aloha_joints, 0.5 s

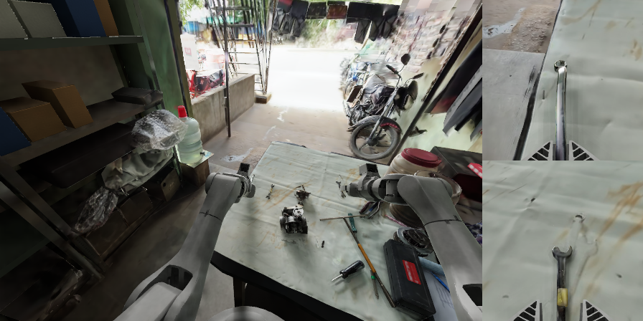R joints -43 -31 11 -96 37 -63 -8, 642 -479 45, 69 -13 -71, -19 -98 0, 29. L joints 35 -11 18 -92 2 64 4, 669 -18 31, 68 -21 -70, -29 -96 0, 8. Base. Camera 53 26 649, 81 -1 -59, -1 -100 0
[0.613, -0.186, 0.321, -1.602, 0.040, 1.112, 0.071, 0.07, -0.752, -0.546, 0.195, -1.667, 0.640, -1.093, -0.145, 0.25, 0.000, 0.000, 0.000]

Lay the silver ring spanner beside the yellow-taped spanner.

[0.622, -0.142, 0.343, -1.595, -0.043, 1.086, 0.120, 0.00, -0.751, -0.558, 0.184, -1.662, 0.668, -1.080, -0.165, 0.25, 0.000, 0.000, 0.000]
